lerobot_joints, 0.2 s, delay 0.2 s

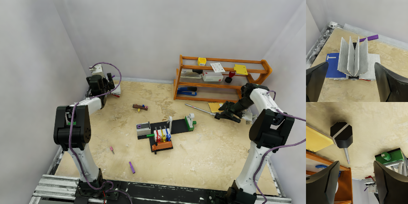R joints -10 131 113 -75 -15 99, 448 -326 80, 2 27 -96, -92 38 8, 60. L joints 7 110 69 27 -9 -6, 552 405 162, 93 28 -25, 31 -95 7, 83. Camera -83 53 819, 62 4 -79, 8 -100 2
{"right_j1.pos": -10.0, "right_j2.pos": 130.7, "right_j3.pos": 113.4, "right_j4.pos": -75.0, "right_j5.pos": -14.8, "right_j6.pos": 99.4, "right_grip.pos": 68, "left_j1.pos": 6.6, "left_j2.pos": 110.1, "left_j3.pos": 69.2, "left_j4.pos": 27.2, "left_j5.pos": -8.7, "left_j6.pos": -5.6, "left_grip.pos": 94}

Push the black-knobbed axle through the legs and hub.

{"right_j1.pos": -10.9, "right_j2.pos": 137.0, "right_j3.pos": 122.9, "right_j4.pos": -80.0, "right_j5.pos": -11.5, "right_j6.pos": 99.6, "right_grip.pos": 69, "left_j1.pos": 6.6, "left_j2.pos": 110.1, "left_j3.pos": 69.2, "left_j4.pos": 27.2, "left_j5.pos": -8.7, "left_j6.pos": -5.6, "left_grip.pos": 95}
